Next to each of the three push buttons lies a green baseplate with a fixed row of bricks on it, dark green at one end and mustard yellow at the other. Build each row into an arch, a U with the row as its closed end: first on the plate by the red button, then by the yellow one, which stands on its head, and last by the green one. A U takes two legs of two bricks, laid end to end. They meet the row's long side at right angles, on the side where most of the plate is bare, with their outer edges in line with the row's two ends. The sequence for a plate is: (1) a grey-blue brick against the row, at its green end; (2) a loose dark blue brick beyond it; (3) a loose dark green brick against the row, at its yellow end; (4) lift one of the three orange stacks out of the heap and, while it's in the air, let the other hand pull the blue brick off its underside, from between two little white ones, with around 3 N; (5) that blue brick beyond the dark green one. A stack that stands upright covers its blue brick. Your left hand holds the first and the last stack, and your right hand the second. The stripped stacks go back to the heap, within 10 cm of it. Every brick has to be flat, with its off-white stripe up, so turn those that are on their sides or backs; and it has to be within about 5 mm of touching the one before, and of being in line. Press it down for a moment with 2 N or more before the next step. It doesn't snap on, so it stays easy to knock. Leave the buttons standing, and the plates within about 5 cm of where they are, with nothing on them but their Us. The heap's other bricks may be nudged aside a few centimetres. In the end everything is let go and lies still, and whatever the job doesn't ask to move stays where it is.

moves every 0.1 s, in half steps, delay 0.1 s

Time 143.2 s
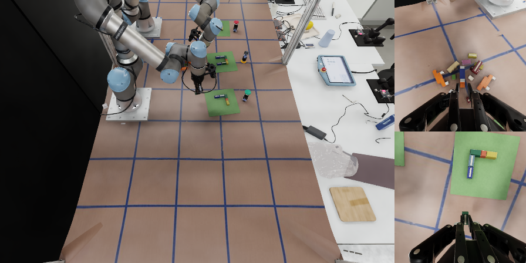C562 R505740443500600500525500403015 L488743524454587519538500593025

R710532439500518500500
R693552445500518500500
R648556456500514500500
R608552469500510500500
R567536480502506499500
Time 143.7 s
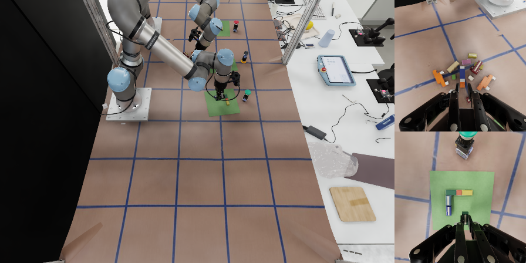C562 R531745436499600500517500401015 L488743524454587519538500593025

R538522488
R519510493
R509504496
R506500498
R504498499
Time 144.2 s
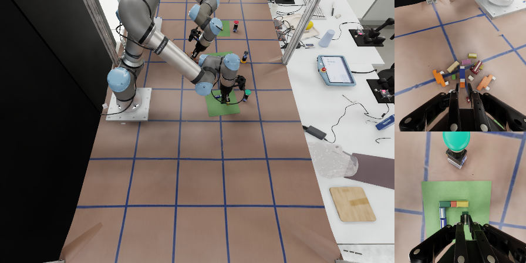C562 R537749434500600500515500401015 L488743524454587519538500593025

hold
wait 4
R500504500
R500510500
R504522500
R506532500
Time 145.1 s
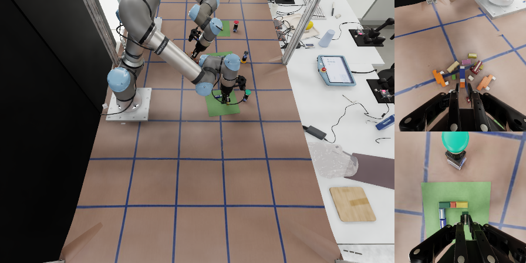C562 R538749434500600501514501401015 L488743524454587519538500593025

R507534502
R507530502
R505522502
R505516502
R503514503
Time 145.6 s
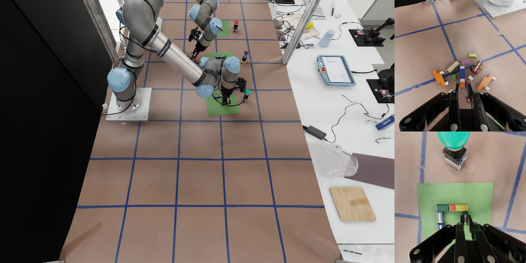C562 R539753434500600501514501401015 L488743524454587519538500593025

R503512501
R501512502
R501512502
R501510502
R499508503
